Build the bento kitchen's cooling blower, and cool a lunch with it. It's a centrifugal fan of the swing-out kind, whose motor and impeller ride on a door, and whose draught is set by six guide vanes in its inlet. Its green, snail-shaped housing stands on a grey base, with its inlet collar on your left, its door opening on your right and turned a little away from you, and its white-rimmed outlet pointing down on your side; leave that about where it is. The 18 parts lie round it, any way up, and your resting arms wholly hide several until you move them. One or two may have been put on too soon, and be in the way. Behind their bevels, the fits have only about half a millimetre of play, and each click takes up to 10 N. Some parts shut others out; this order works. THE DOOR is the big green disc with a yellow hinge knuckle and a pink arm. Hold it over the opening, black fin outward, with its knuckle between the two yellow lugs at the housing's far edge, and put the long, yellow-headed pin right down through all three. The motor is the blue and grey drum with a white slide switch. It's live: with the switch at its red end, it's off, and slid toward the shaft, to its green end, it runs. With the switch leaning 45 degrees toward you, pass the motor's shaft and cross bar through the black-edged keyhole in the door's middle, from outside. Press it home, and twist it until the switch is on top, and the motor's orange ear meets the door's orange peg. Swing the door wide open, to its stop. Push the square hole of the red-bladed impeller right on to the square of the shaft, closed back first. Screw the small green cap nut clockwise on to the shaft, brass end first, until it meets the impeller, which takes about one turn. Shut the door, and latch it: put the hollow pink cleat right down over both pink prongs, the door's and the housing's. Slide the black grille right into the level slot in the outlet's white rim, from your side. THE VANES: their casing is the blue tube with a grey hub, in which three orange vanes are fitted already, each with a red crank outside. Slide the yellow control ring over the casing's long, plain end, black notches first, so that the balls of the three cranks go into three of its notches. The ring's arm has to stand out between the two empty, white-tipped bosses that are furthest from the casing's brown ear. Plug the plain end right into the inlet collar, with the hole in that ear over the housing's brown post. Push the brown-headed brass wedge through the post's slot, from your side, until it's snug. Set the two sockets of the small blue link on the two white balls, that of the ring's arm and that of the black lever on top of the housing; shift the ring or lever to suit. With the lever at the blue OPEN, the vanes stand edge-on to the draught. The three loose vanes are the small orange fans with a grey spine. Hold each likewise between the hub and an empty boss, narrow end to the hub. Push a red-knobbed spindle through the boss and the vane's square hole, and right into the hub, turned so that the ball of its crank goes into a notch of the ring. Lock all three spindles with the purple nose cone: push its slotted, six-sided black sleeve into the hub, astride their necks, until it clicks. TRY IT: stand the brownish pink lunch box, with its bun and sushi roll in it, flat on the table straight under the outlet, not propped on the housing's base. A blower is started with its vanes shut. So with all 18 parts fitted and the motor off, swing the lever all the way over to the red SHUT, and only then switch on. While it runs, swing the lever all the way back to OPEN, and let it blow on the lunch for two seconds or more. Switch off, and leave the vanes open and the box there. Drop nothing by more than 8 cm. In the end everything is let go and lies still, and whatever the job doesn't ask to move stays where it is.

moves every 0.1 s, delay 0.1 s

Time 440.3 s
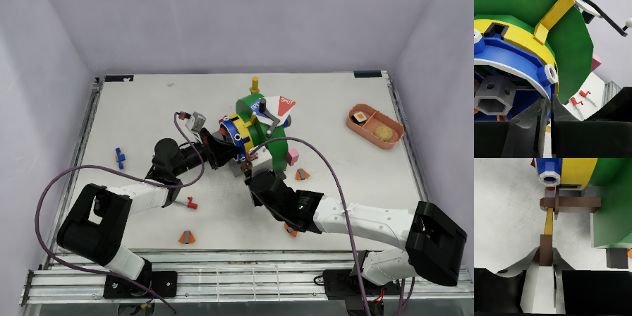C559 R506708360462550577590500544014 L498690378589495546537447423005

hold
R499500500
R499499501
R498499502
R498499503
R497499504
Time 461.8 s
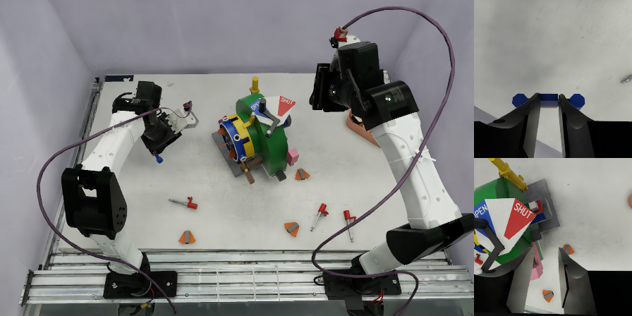C559 R546654390479562576598518512029 L439709390515594530552518417021

L568457487512497470490
L567457491511497469490
L568456497510499469490
L569455500510500469490
L569450504510501470490
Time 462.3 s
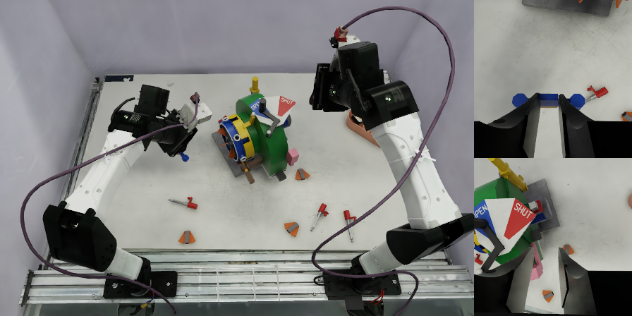C559 R546654390479562576598518512029 L460691382541580544559513420021

L569445507511502470490
L569439510512503470490
L552448513512502476490
L553441514513502476490
L556437513514503475490
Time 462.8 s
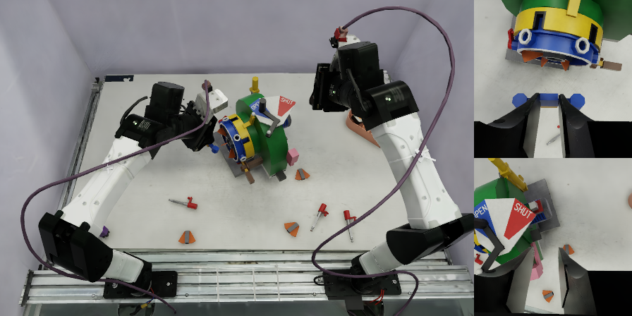C559 R546654390479562576598518512029 L480678381561563548560503420021

L547444512512504479490
L553439511514505477490
L556439510513505476490
L566435508514507473490
L555446508512506477490
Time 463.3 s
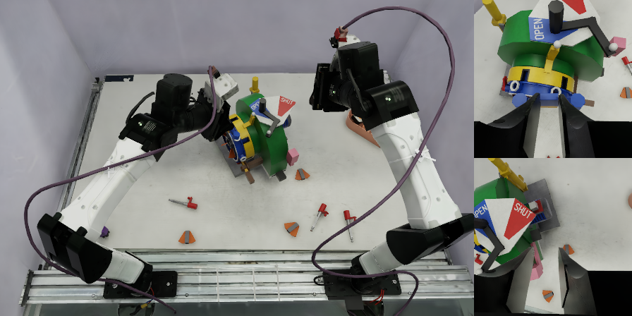C559 R546654390479562576598518512029 L495663381574544551557500418021

L545459509511505480490
L536470508510504483490
L536475506510505484490
L530488504507504488490
L521501505504503493490
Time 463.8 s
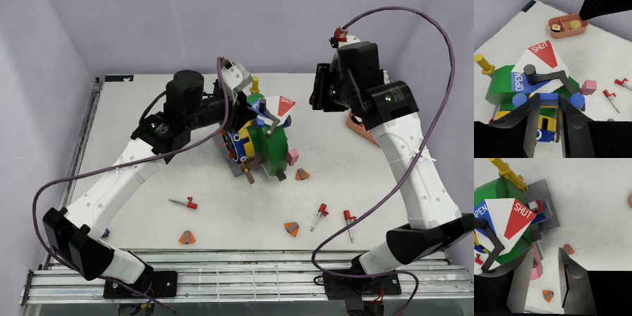C559 R546654390479562576598518512029 L508652381582526550553498415022

L515507506502502495490
L512507506502502496490
L512507505502502497490
L511506505502502497490
L511506504503502497490
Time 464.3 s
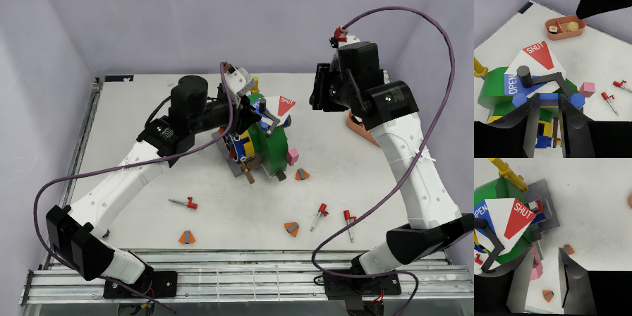C559 R546654390479562576598518512029 L509655381583526550552497415022

L511505504503502497490
L510502504503502496490
L510496504504502496490
L511494504504502496490
L510494504504502496490
